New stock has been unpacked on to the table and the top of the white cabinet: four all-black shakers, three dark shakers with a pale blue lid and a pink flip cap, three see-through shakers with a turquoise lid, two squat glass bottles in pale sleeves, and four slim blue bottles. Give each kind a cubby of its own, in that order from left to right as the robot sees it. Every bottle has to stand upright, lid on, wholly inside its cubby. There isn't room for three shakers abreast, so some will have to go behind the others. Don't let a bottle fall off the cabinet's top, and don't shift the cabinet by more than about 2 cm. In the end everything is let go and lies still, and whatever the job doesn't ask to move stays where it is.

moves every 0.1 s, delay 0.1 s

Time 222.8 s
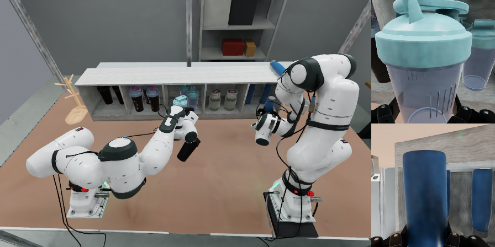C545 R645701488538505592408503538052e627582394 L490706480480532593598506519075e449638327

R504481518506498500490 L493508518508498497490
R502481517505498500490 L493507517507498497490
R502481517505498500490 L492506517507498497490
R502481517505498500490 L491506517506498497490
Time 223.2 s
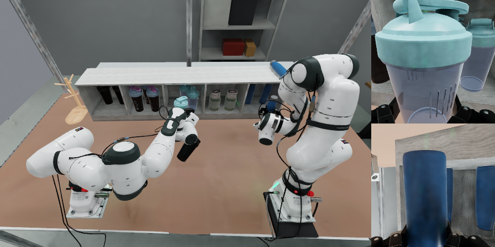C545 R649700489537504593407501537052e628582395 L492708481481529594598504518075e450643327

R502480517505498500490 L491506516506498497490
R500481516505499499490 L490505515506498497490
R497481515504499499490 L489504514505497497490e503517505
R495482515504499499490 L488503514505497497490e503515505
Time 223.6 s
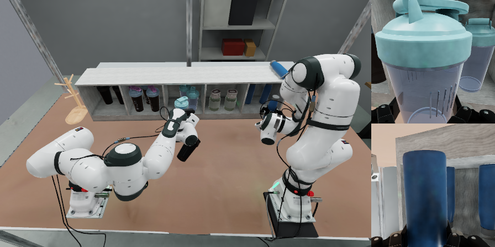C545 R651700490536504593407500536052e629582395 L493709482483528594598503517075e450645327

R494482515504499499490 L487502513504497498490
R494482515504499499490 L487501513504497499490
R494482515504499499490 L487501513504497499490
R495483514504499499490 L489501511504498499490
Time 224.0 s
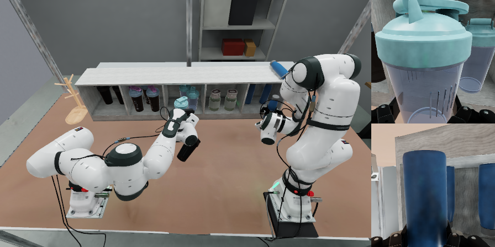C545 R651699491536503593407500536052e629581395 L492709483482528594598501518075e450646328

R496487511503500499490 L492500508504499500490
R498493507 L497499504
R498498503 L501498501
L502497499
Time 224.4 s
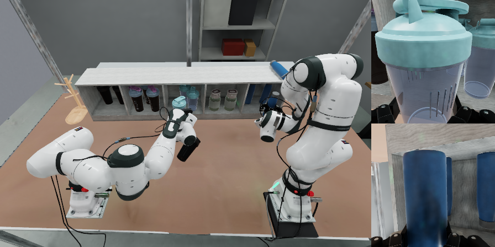C545 R650695494535500594406498535052e630581393 L489710486480525595598500520075e451649329

R499502499 L502496499
R499502499 L500496499
R500502499 L499497498
R501502499 L499499498
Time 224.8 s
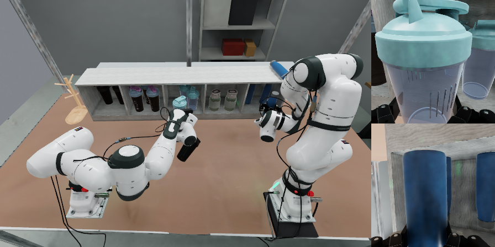C545 R649695494535500594406500535052e629581393 L490709486481524595598500520075e451650329

R501502499 L499500497
R501502499 L498500497
R501502499 L498500498
R501502499 L497500499
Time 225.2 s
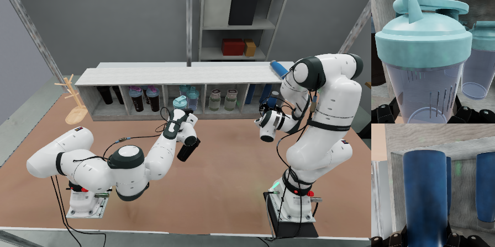C545 R649695494535500594406500535052e629581393 L490709486481524595598500519075e451650329

R501502499 L497500499
R501502499 L497500499
R500502499 L497500499
R500502499 L497500499
L498500499
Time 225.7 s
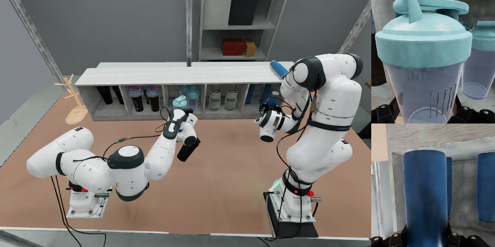C545 R650695494535500593407500535052e629581393 L490709486481524595598500520075e451650329

hold
hold
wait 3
R504501514 L495501509501504500490
R507503527501499500490 L490501518502508500490
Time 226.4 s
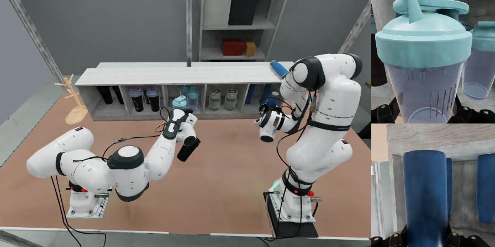C545 R650695494536500593407500536052e629581394 L490709486481524595598500519075e451650329

R512504539 L487501532503507500490
R514506547 L487501545504504500490
R515508548 L491501551504502500490
R515509546 L496503555504501501490e510520546
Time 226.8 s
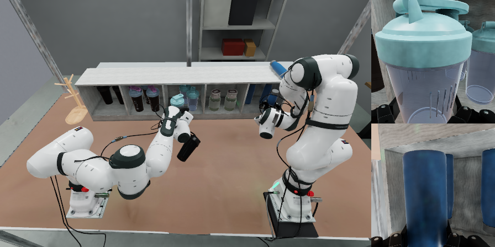C545 R652695502536498593407499536052e629583397 L485709492487525596599500514075e452651332

R515509543 L501504556504501501490
R513508539 L505505553503501500490
R510507531 L508505542503502500490
R508507526e498510512 L508507536503502500490
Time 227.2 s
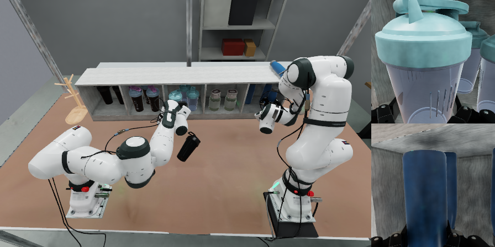C545 R656696513537498593407499537052e630587403 L482709506486525596599499515075e455652343

R507507522498497500490e497509511 L508508531504502501490
R505507520498497500490 L507508528504502501490
R502506518499497500490 L507508526504502502490e500517524
R501506515500497501490 L507507523504502501490e500514522
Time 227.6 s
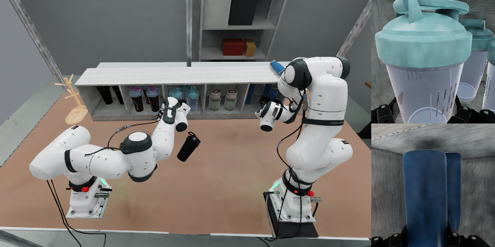C545 R659697518537499593407500537052e630589405 L482710512486525596599499514075e455653350

R501507513500497501490 L507507521504502500490
R501509511499497501490 L507507519503501500490
R501508509499497501490 L507507516503501500490
R501508508499497501490 L507509513503501500490
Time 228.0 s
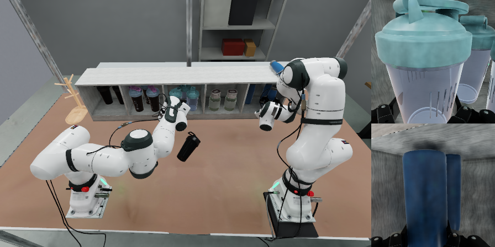C545 R659699520537499593407500537052e629590407 L482711516487524596599500514075e456654353

R501509507500497501490e492507507 L506512511503501500490
R501509507500497501490e491507506 L506513510503501500490
R500508506500497502490 L505512510503501500490e499512511
R499506506500497502490 L505510510e499510511
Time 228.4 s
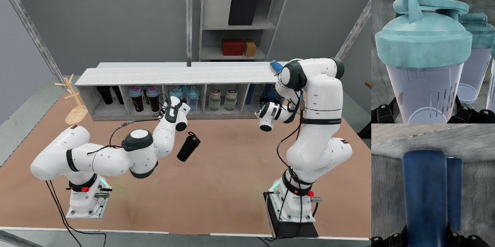C545 R659700520537499593407501537052e628592408 L482712516487524596599500513075e456655354

R500504506500498502490 L505508510
R501504505500498503490 L505506510
R501505505500498503490 L505506510
R501504504 L504505509
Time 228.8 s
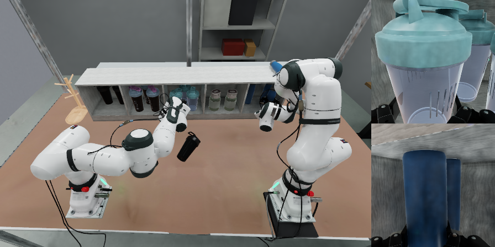C545 R659700521536499593407500536052e627592409 L483714517488523596599500512075e455655355

R500504503 L502504507
R499504502 L502502503
R499504501 L502502500
R499504500 L501502499
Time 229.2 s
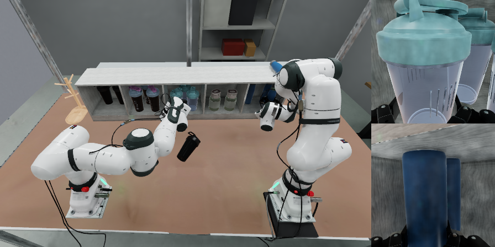C545 R660700522535499594406499535052e627593409 L483714519487522597599499513075e455657357

R499504499 L501502499
R499504499 L500502498
R499504499 L500502498
R499504499 L500502498
R499504499 L500502498
R499504499 L500502498
R499504499 L500502498
R499504499 L500502498
R499504499499500500515 L500502498499500500514
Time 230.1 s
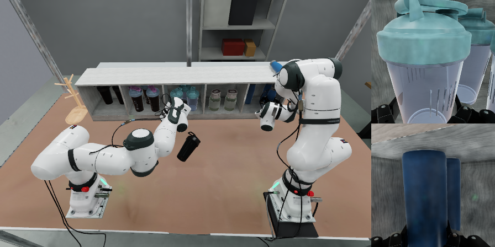C545 R659700522535499594406499535052e627593409 L483714519487521597599499513075e455657357

R499504499499500500515 L500502498499500500510
R499504499499500500515 L500502498499500500510
R499502500499500500511 L500501498500500500507
R500493502 L499496501
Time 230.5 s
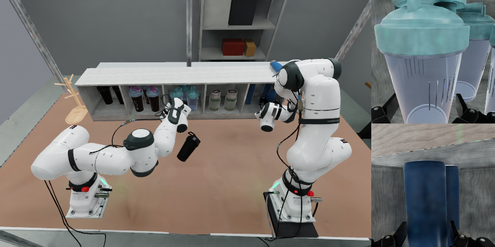C545 R659704521534502594406499534067e627593410 L484716518488522597599500512085e455657357

R501487503 L499492502
R502487502 L499491502
R502489500 L499492502
R502490498 L499495501
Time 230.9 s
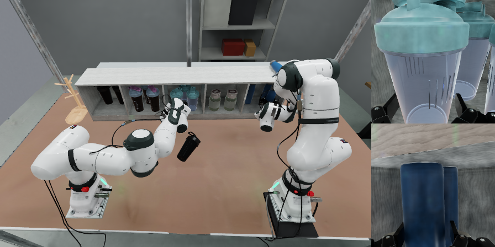C545 R659704522534501594406499534067e626594410 L484716519488522597599500512085e455658357

R503492497 L498498500
R503493496
R499495484 L499500492
R494498471 L501500484
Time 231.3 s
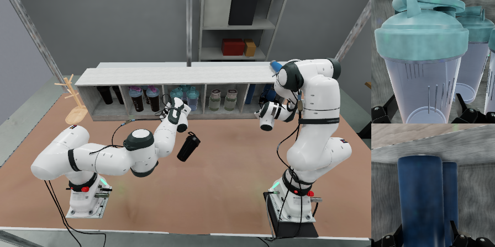C545 R659702523534500594406498534067e626593409 L484715519488521597599499512085e455657357

R488497459 L501499476
R482495451 L500499471
R482493454 L498499472e500486477
R483487454500502501500 L497499471e500482477
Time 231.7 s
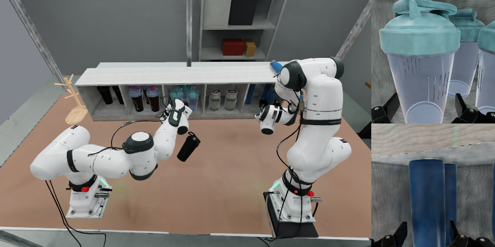C545 R656702513534500594406499534067e626590406 L486714514489520597599499511085e455657352

R485482454500504502500 L496498469
R487479457500504502500 L496498470497498500500
R494482463500509507500 L496493463496497500500
R502486468499514511500 L496489457495497500500
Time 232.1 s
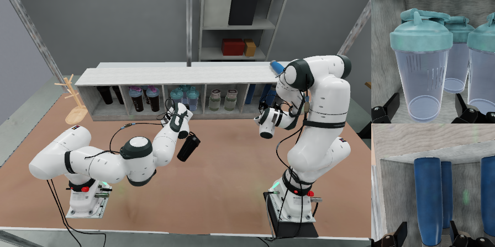C545 R652698502536501593407497536067e626585399 L487713507490517598599499510085e455656345

R503491478499512510500 L495491463495497500500
R507497481499513513500 L495493464490498501500
R514501480500516516500 L494495466486499502500
R520504477501519519500 L495497466481500504500
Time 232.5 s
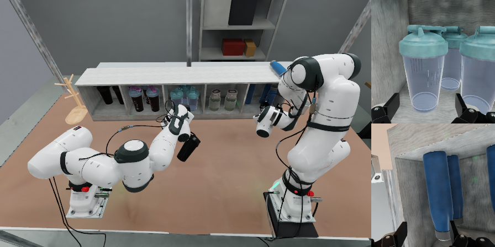C545 R654695495548505588413488548067e627580392 L489708497490518598599498510085e453650337

R522505477502520520500 L498499464477501504500
R524506477503520521500 L501502460474502505500
R525507478504521521500 L504504457472503504500
R527508478505522521500 L506505454472504504500
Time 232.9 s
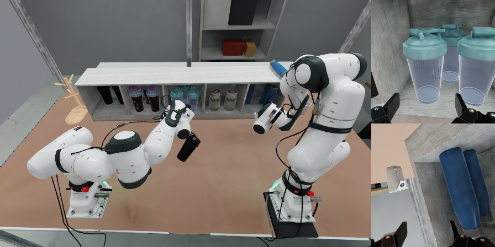C545 R662696489563512577428472563067e628578389 L489705490490530595600503509085e451635336

R527508479505522520500 L507504453473504504500
R527509481505522520500 L509503453474505505500
R526509482506522520500 L511502453474506505500
R526510482506523520500 L512501454474506505500
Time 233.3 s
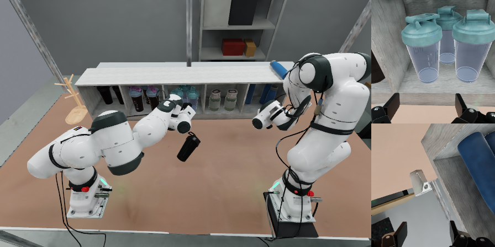C545 R671698481575521562449458575067e630577386 L491705480491548587600508506085e445615339

R526510482506523520500 L513500456475507504500
R526510482506523520500 L514498458475507503500
R526509482507523520500 L515496459475507502500
R525509482507523520500 L516495459475507502500
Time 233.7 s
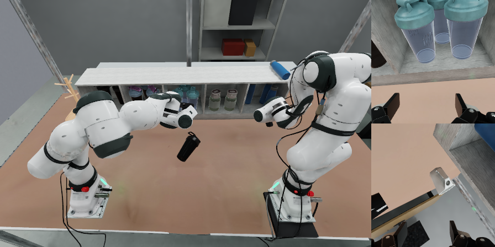C545 R679701474583532546476448582067e633576384 L493706469491563577599514500085e436600346

R525509482507523519500 L517494458475508502500
R524508482507523519500 L518492459476508501500
R524508483507523519500 L519490460476508501500
R525508483508523519500 L519489461477509501500
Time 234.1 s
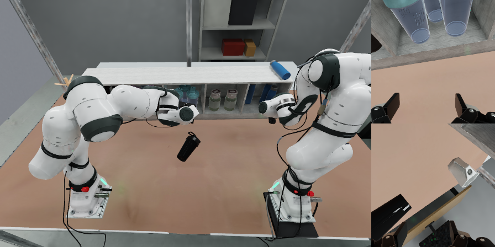C545 R688703467585545528504441581067e637575381 L494709459491576564598518493085e429591353

R525508484508523519500 L520487463477509500500
R525507484508523519500 L522485464478510500500
R525507484508523518500 L523483466478510499500
R526506485507522518500 L524481467479510499500
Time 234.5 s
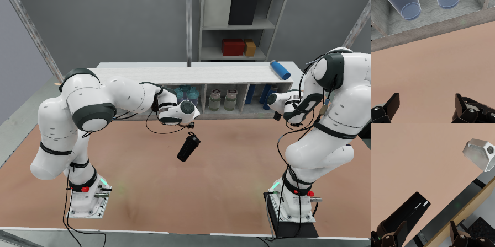C545 R696706460580558512533439572067e640574379 L495712449490587548597519484085e424587359

R527506486507521518500 L525480467479511499500
R527505487507521518500 L526479467480511499500
R528505488508521518500 L526479467480511498500
R528505489508521517500 L526479467480511497500
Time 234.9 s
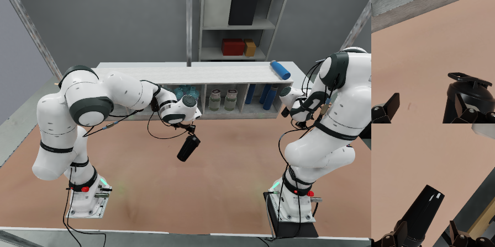C545 R705708453570571499559443557067e644573376 L496713440489594532595519476085e422585363

R528505490508521517500 L526479467479512497500e493496504
R527506492509521516500 L526479468479512496500e496497502
R526507494509520515500 L527479471481512496500
R519505499507514511500 L526479479486510495500
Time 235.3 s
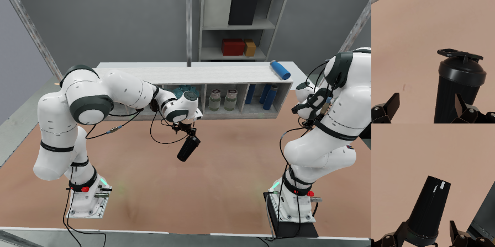C545 R713710447556582491579451537067e647573375 L497715431489598514593515467085e422586364

R517507501506513509500 L526482482487510495500
R514508504506513508500 L526485484488510495500
R514509505506512508500 L527487485488510495500e506505501
R514509506505509506500 L527486489489509495500e507505500
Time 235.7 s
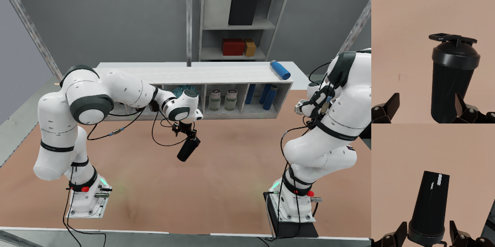C545 R717711444545588489588458522067e649573374 L497715425489599503592512462085e422586364

R514510507504509505500 L527487493490509495500
R513511507504509505500 L527488494491509495500
R512511508504509505500 L527489494491509494500
R513511508505509505500 L526490494491509494500
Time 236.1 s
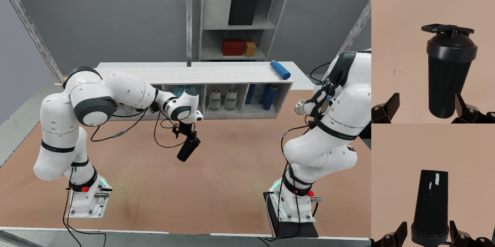C545 R718713443539591489592462511067e650574375 L497717422488599496590509458085e424587364

R513511508504509504500 L526489495491509494500e508507502
R512509508503506503500 L526486497492508493500e506506502
R510507509502503501500 L527484499494507493500
R509505510 L527482499496506494500
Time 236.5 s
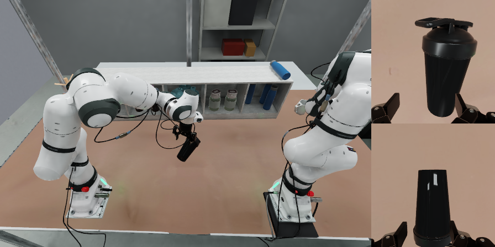C545 R720714442534593489594466503067e651574376 L497719421488599491589506456085e426589364

R508505510 L527481497496506494500
R507504510 L527480496497506494500
R507505509 L526480497497506494500
R507505508 L522483498498506495500
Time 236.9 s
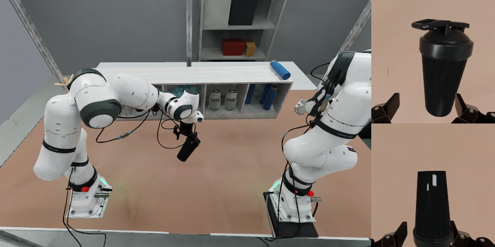C545 R720715443534594490594466502067e651574377 L499718421489599489589504455085e427590364

R506504505 L514488500498505496500
R504503503 L506494500499503498500
hold
L498501500
